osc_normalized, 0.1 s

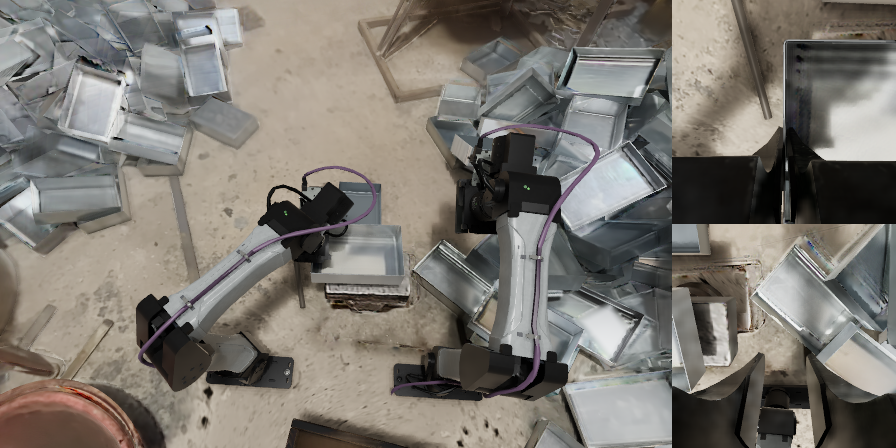R 257 -241 282, 48 0 -87, 0 -100 -1, 34. L 224 82 190, 48 4 -88, 4 -100 -2, 2. Camera -142 5 919, 52 3 -85, 6 -100 0

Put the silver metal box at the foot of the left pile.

[0.000, 0.000, 0.000, 0.000, 0.000, 0.000, 0.21, -0.001, 0.000, -0.003, 0.000, 0.000, 0.000, 1.00]
